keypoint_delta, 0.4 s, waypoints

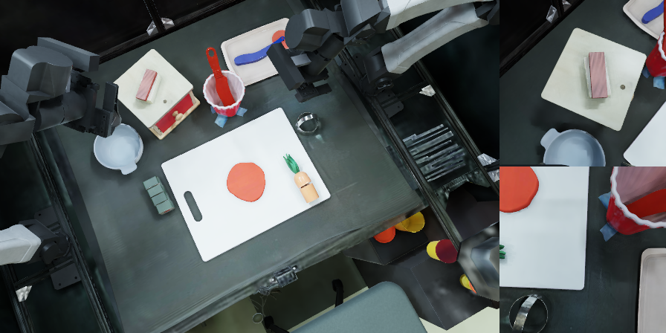R 124 736 351, -42 89 -20, -49 -3 87, 74. L -304 641 236, 19 83 52, 94 0 -35, 74. Camera 852, 0 98 20, 100 0 0

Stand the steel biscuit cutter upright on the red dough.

R538501444535511511532518498 L500500500500500500500500500
